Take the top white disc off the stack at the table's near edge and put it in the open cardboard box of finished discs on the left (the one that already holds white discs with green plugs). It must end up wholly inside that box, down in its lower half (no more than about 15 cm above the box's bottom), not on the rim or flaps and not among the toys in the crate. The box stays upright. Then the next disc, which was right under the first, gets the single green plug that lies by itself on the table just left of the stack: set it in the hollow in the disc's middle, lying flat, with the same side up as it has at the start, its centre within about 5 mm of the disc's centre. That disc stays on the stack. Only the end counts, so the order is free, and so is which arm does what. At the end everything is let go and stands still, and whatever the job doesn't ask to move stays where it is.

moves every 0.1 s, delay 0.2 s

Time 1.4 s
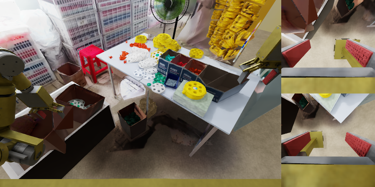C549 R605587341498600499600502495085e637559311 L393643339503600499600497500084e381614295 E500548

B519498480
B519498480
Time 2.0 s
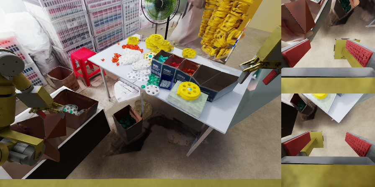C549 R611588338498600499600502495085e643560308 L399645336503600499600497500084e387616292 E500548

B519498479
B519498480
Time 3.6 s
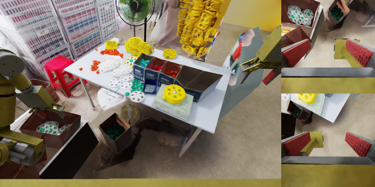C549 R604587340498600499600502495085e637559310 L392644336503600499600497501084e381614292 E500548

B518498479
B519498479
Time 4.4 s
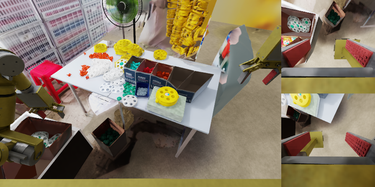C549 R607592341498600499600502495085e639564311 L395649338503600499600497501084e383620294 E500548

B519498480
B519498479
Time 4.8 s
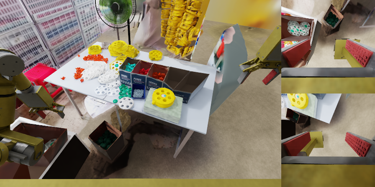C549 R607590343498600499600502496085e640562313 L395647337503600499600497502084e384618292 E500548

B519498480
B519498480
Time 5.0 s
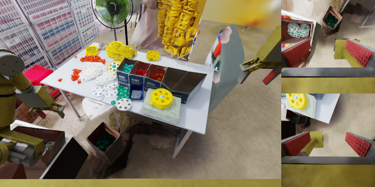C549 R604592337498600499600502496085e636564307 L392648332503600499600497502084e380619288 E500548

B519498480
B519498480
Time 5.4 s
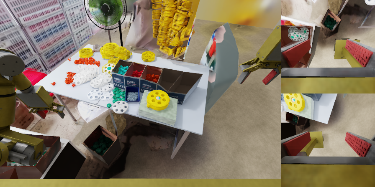C549 R607593335498600499600502495085e639565305 L395650331503600499600497501084e383620287 E500548

B519498480
B519499480
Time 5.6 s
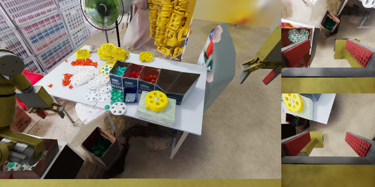C549 R608596341498600499600502495085e640568311 L396653337503600499600497501084e384624293 E500548

B519499479
B519499479
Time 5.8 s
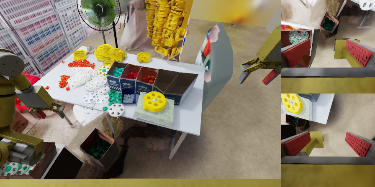C549 R606592340498600499600502495085e638564310 L394649338503600499600497500084e382619294 E500548

B519498480
B519498480
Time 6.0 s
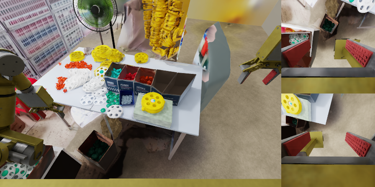C548 R607589342498600499600502494085e639561311 L395645341503600499600497500084e383616297 E500548

B519498480
B519498480
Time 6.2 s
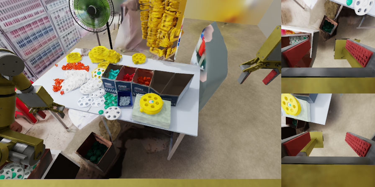C549 R608594342498600499600502494085e640566311 L395651339503600499600497500084e383622295 E500548

B519498480
B519498479
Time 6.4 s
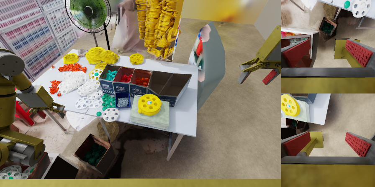C549 R610592337498600499600502493085e641564306 L397649338503600499600497499084e385620294 E500548

B519498479
B519499480
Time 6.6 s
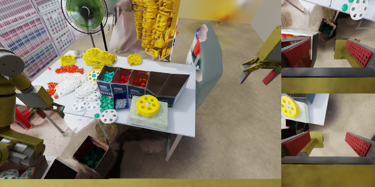C549 R608590340498600499600502495085e640562310 L395647337503600499600497501084e383618293 E500548

B519499480
B519499480
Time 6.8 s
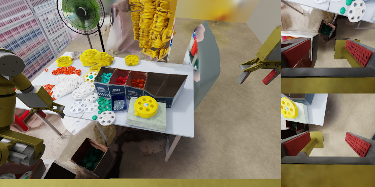C549 R611590342498600499600502495085e643562312 L399647338503600499600497501084e387618293 E500548

B514499485
B510499490
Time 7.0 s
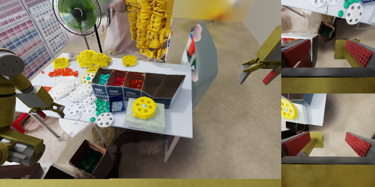C549 R610592337498600499600502495085e642564307 L398649334503600499600497501084e386619289 E500548

B505499494
hold
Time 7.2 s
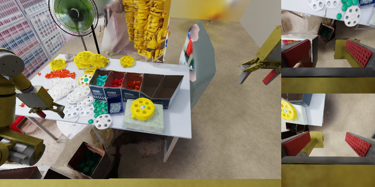C549 R607588343498600499600502496085e639560313 L395645337503600499600497502084e383616293 E500548

hold
hold
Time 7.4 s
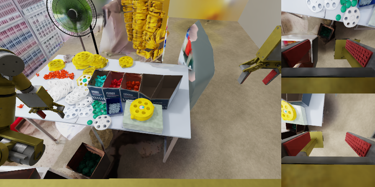C549 R606590341498600499600502495085e639562311 L394647337503600499600497501084e383618293 E500548

hold
hold
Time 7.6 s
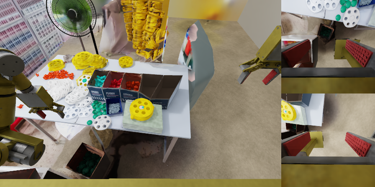C549 R606590341498600499600502495085e638562311 L394647337503600499600497501084e383618293 E500548

L503502501500497500500
L505505502501494499500
L512513503501487498495
L518519504502481498495
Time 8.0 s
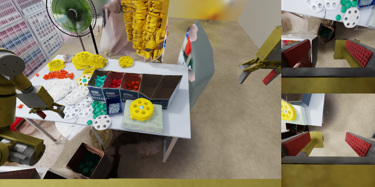C549 R606590341498600499600502495085e638562311 L395648337503600499600497504084e383618292 E500548

L525525505502476497491
L529529506503471497494
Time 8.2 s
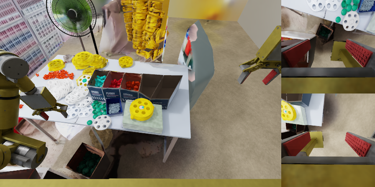C549 R606590341498600499600502495085e638562311 L397651338504600501599496516082e386621291 E500548

L530531506503469496493
L530532505502470496500e526518475
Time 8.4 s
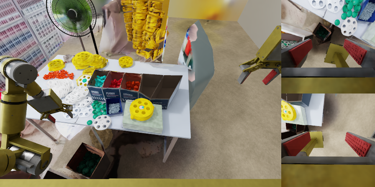C549 R606590341498600499600502495085e638562311 L403656340506600504593493536076e391625287 E500548

L531532505502469496493e525516475
L531532505503469497495
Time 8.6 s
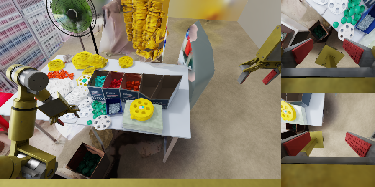C549 R606590341498600499600502495085e639562311 L409663342507599509581489557073e397629282 E500548

L531532505503470497492
L531532505503470496495
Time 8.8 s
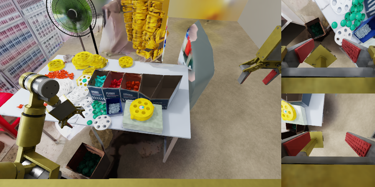C549 R606590341498600499600502495085e639562311 L415669343507599513565486575069e403632277 E500548

L529531505502471496493e515508478
L528529504502472496500e508506482
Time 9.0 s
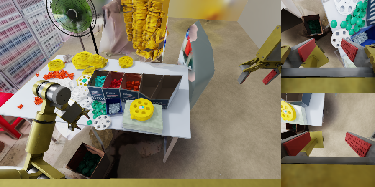C549 R606590341498600499600502495085e639562311 L421676345506598517545482588064e409634271 E500548

L521529508505483498500
L518529510508492498500
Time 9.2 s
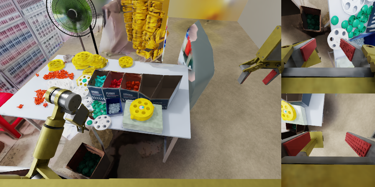C549 R606590341498600499600502495085e639562311 L428682347505598520523480595060e413636267 E500548

L511526507506497499500e481508485
L507523505503500500500e472506495
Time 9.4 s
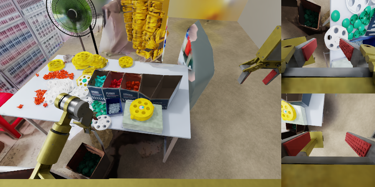C549 R606590341498600499600502495085e639562311 L432688349504597525512474596059e413638262 E500548

L501518506
L500514504
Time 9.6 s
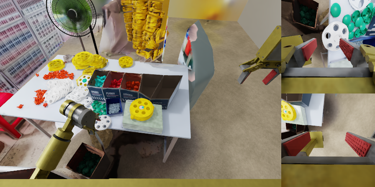C549 R606590341498600499600502495085e639562311 L434693351504596529510470595059e410639259 E500548

L499507501e489500502
Le490500502
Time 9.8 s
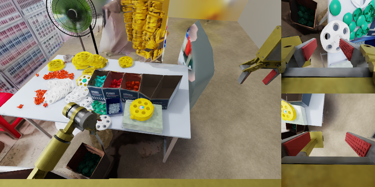C549 R606590341498600499600502495085e639562311 L435697352504595530511470595059e407640260 E500548

hold
hold
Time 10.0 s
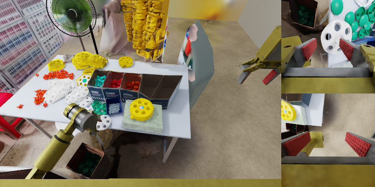C549 R606590341498600499600502495085e639562311 L434698352504595530510470595059e405640260 E500548

hold
L501502501
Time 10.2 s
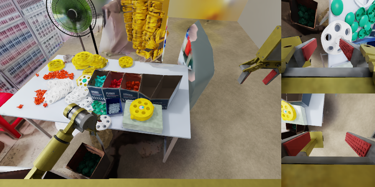C549 R606590341498600499600502495085e639562311 L434699352503595530511470595059e405640260 E500548

L501504502
L501508503
L501510503501500499500e485500503
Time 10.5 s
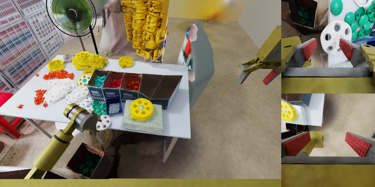C549 R606590341498600499600502495085e639562311 L434699352503595530511470595059e405640260 E500548

L501508502e482500504
L499506502
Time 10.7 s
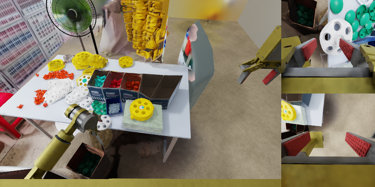C549 R606590341498600499600502495085e639562311 L435701353504595530511469595059e404640260 E500548

L500503501
hold
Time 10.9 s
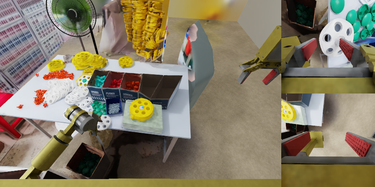C549 R606590341498600499600502495085e639562311 L434702354504595531510469594059e400640261 E500548

hold
hold
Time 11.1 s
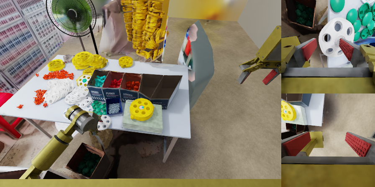C549 R606590341498600499600502495085e639562311 L435703354504595531510469594059e400640261 E500548

L500500500500499500469
L500500500500500500469
L500500500500500500478
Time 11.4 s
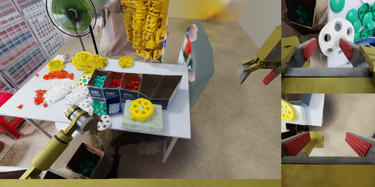C549 R606590341498600499600502495085e639562311 L435703354504595531510469595054e400640261 E500548

L500499500500500500487
L500499500500500500487
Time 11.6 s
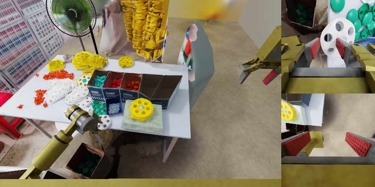C549 R606590341498600499600502495085e639562311 L435703354504595531510469595042e400640261 E500548

L500500500500500500487
L500497499
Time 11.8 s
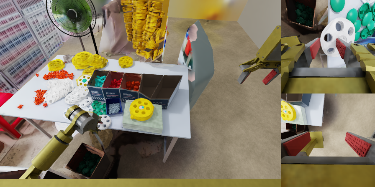C549 R606590341498600499600502495085e639562311 L435703354504595531510469595042e400640261 E500548

L499493498
L500486496
L500481494
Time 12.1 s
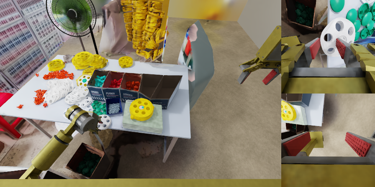C549 R606590341498600499600502495085e639562311 L435702354504595531510469594042e400640261 E500548

L500485495e492499504
L500490497e491498505
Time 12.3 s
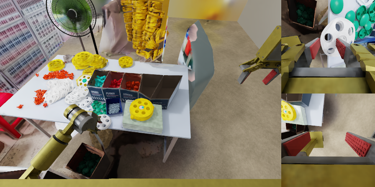C549 R606590341498600499600502495085e639562311 L435699353504595531510469595042e400639261 E500548

L499495499
hold
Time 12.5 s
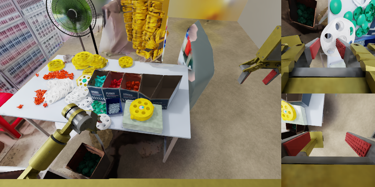C549 R606590341498600499600502495085e639562311 L435696352505595531510469594042e399639262 E500548

hold
hold
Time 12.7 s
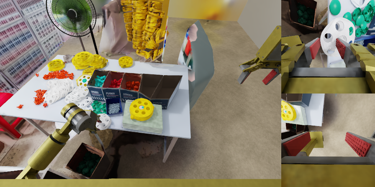C549 R606590341498600499600502495085e639562311 L435695352505595531510469594042e399639262 E500548

L493499499
L487499498499499501490
L472499495498498501490
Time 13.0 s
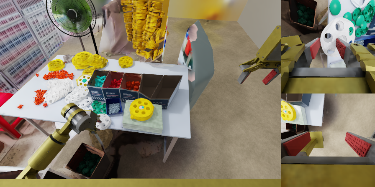C549 R606590341498600499600502495085e639562311 L435695352505595531510469594042e398639262 E500548

L459498493497498501490
L444497490495497501490
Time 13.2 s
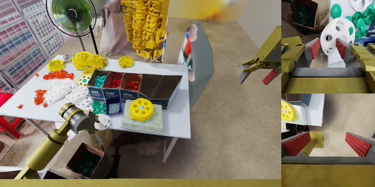C549 R606590341498600499600502495085e639562311 L431695351504595530510470595042e396639262 E500548

L436496488495496501490
L434496487496496502490
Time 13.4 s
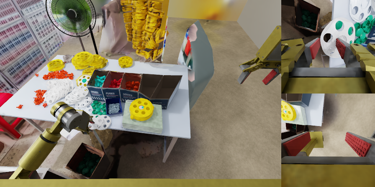C549 R606590341498600499600502495085e639562311 L421695349503596527508473596042e392639261 E500548

L435498484495496502490
L436499481495496501490e479497487
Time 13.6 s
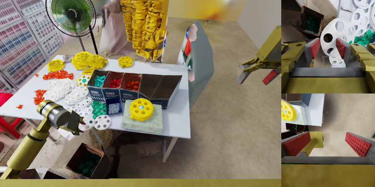C549 R606590341498600499600502495085e639562311 L408694346501597524506476597042e385638260 E500548

L437499479496496502490e482498484
L440502475496496502490
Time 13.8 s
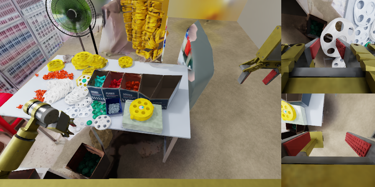C549 R606590341498600499600502495085e639562311 L394693342500598520504480598042e379637258 E500548

L441503474496496502490
L442503471497496502490
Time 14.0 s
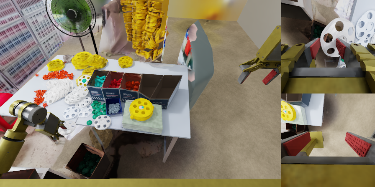C549 R606590341498600499600502495085e639562311 L381694338498599517501483599042e375637254 E500548

L444504468497497502490
L446506464497497503490e491498474
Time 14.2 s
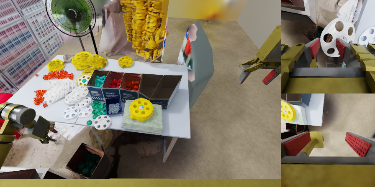C549 R606590341498600499600502495085e639562311 L369694332496599514499486599042e370636250 E500548

L447507463497496503490e496499474
L451509461497495502490
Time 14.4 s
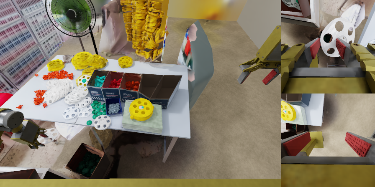C549 R606590341498600499600502495085e638562311 L357695325494599512497488599042e366635244 E500548

L451509459498496503490
L452510455498497503490
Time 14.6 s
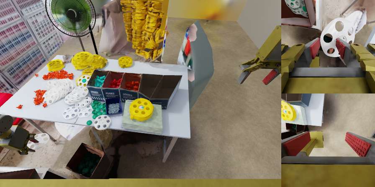C549 R606590341498600499600502495085e639562311 L346697317492599510495490599042e365635238 E500548

L453511452498497503490
L455512450498496503490e506497466
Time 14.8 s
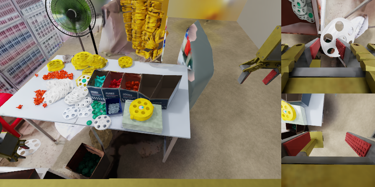C549 R606590341498600499600502495085e639562311 L336699308490599508492491599042e363633231 E500548

L457514447498496503490e511498468
L460514446499496503490
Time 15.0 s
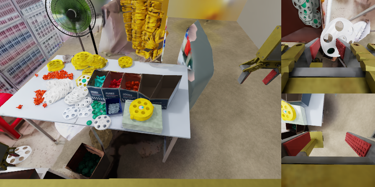C549 R606590341498600499600502495085e638562311 L326701299487599507491492599042e362632223 E500548

L460514444499496504490
L466513451499497503490
